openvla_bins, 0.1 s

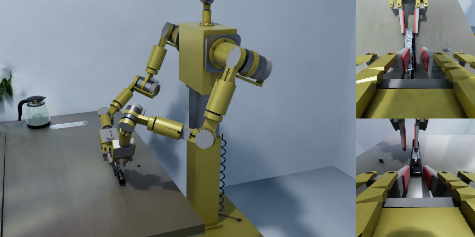R -302 201 1942, 27 68 -68, -96 10 -28, 28. L -260 204 1856, -19 51 84, 96 -10 27, 25. Base. Camera 872, 0 -94 -34

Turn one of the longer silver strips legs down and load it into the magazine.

128 128 128 128 128 128 51 128 128 127 129 128 127 79 128 128 128
